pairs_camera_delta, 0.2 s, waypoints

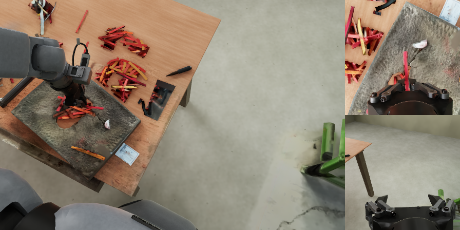R 444 274 663, 6 -55 83, 100 4 -5, 90. L -292 -32 972, 5 36 93, -15 92 -35, 9. Camera 962, 0 -35 -94

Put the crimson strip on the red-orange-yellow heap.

L: position x=+50 y=-41 z=+5 rotation rx=+0.5 ry=+1.6 rz=+7.0 grip=-7
